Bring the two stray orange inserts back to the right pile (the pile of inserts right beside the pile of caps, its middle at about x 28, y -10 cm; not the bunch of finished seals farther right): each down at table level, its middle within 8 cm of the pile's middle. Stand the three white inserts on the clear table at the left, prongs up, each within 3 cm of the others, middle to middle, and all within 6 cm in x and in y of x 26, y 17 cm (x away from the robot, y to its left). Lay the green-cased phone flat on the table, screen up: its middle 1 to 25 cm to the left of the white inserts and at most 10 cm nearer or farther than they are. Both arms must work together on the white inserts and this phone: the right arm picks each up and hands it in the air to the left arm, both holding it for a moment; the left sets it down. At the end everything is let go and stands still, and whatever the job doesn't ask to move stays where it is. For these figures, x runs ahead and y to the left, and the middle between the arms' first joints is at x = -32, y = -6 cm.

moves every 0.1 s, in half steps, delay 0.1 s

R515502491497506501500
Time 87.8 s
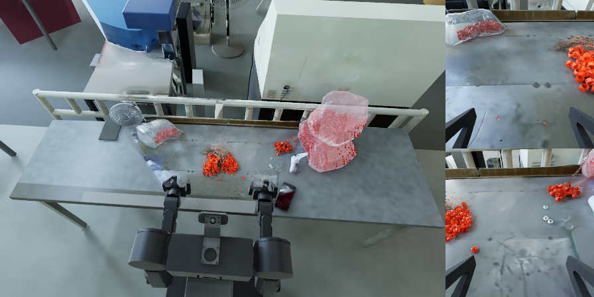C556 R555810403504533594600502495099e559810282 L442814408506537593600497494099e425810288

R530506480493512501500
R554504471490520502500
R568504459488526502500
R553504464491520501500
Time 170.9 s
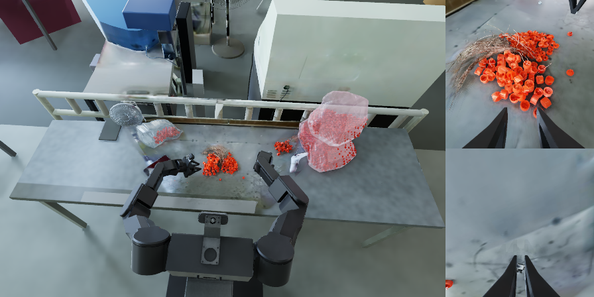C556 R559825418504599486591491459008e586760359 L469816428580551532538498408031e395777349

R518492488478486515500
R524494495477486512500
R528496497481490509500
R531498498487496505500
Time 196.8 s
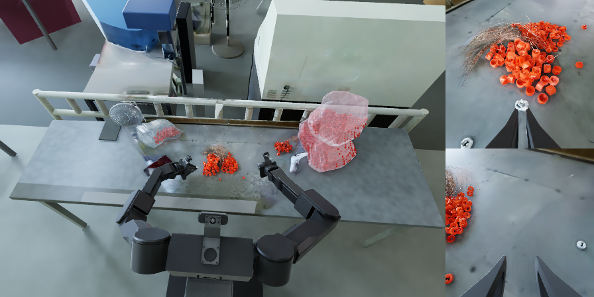C556 R557814434470561574593501536031e610753340 L463818428572554543551500414007e391779342

R507494525496528500500 L453496517499476502500
R506494531497528501500 L462500512500476500500
R526496542500522500500e478518517 L470506509501486498500
R545500552500516500500e480512515 L474514504
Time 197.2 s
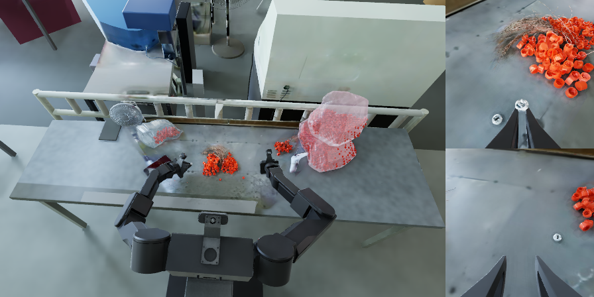C556 R562814438487563576599501516031e607755342 L455819432564555554565500424007e390781339

R564506554499518497500 L469520511
R552510536499516497500 L466524509497494503500
R532508531500510500500 L475516509
R517508531502506501500 L484512506
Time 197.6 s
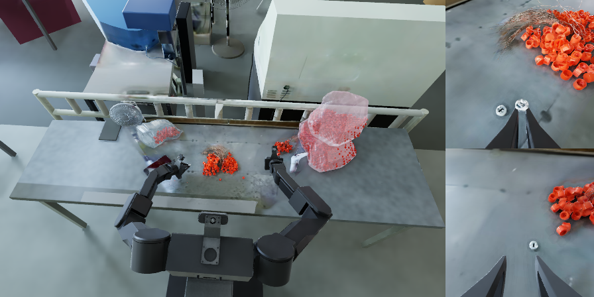C556 R571817444495565576600500507031e605757344 L452822433563555554565499424007e390781339

R519510532502506501500 L487516505
R519510526500506500500 L490516502
R520504524502506501500 L490512502
R513498521 L492506503
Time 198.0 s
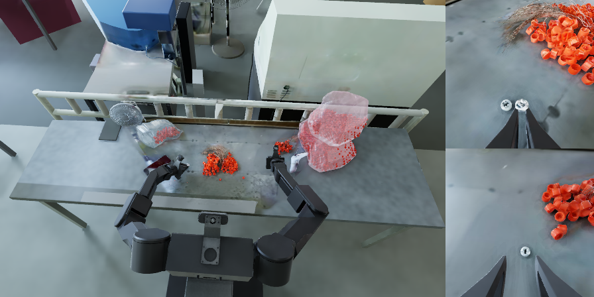C556 R575821448497566575600499504031e602758346 L450825434562555555566500425007e390781339

R505500518 L495506502
R500500515 L497506503
R498504514 L497506501
R499506513 L497508501
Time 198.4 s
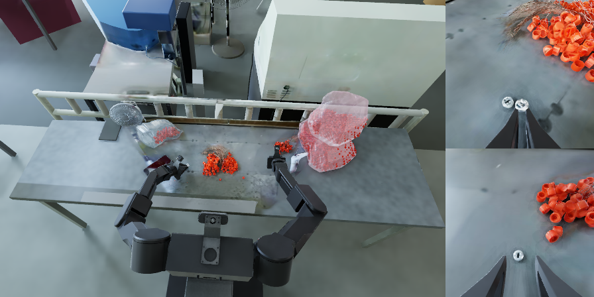C556 R576822449498565576600499503031e601758347 L449826434562556555566500425007e390781339

R500506511 L500506500
R499502508 L500504500
R497498507
R495496507
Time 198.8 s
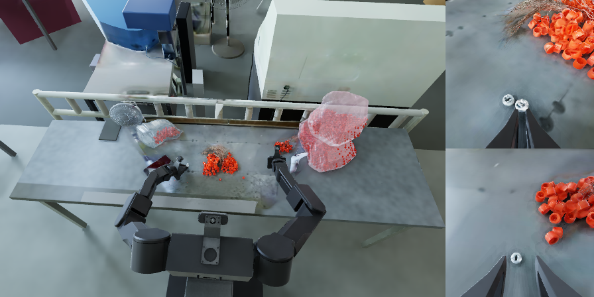C556 R577823450498565576600499503031e600759348 L449827434562556555566500425007e390781339

R495496507
R495496507
R498496506
R500496504
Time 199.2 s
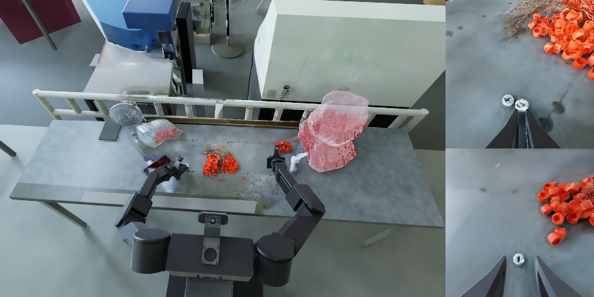C556 R576824450498565576600500503031e600759348 L449827434562556555566500425007e390781339

R501496503
R501496503
R499496502
hold
hold
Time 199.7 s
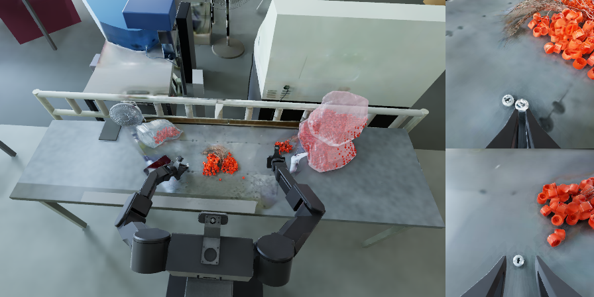C556 R576823451498565576600500503031e600759348 L449827434562556555566500425007e390781339

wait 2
R498504499 L500500500500500500510
R498508499 L500500500500500500510
R498514499 L500500500500500500507
R498520499
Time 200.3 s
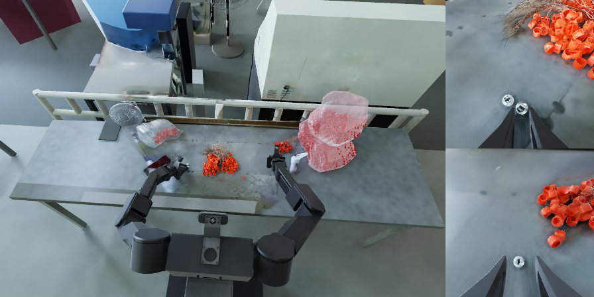C556 R576823451498564577600500503031e599759348 L449827434562556555566500425015e390781339

R500522496
R501522494
R501522494
R501524494
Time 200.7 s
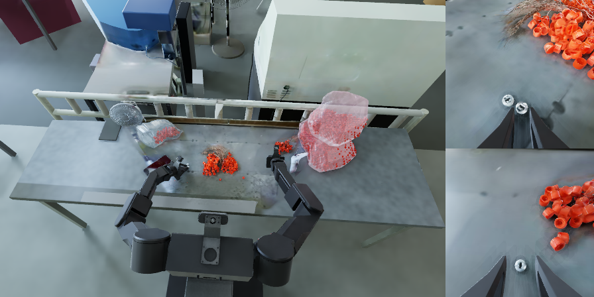C556 R576824452498563577600500503031e598759349 L449827434562556555566500425016e390781339

R499524491
R500522489
R500520489
R502520490
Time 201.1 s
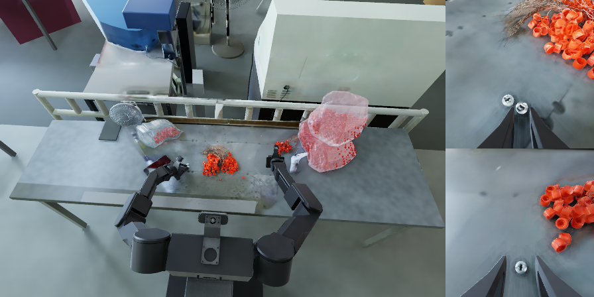C556 R576825452498563577600500503031e598760350 L449827434562556555566500425016e390781339

R500520489
R501516492
R500508496
hold
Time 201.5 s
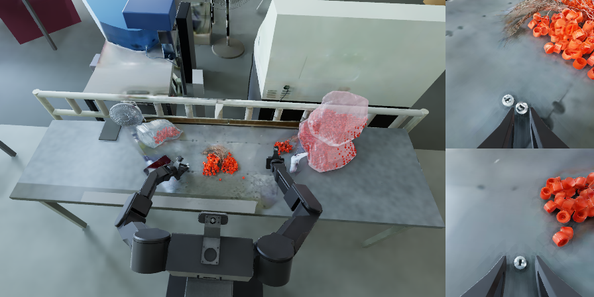C556 R576827451498564577600501503031e597760349 L449827434562556555566500425016e390781339

hold
R501500498
R499498497
R499496497
R497494497
R497496497
R497498497
R497500497
R497502497
R498502495
R498502495
R498502495
R498502495
R498502495
R498502495
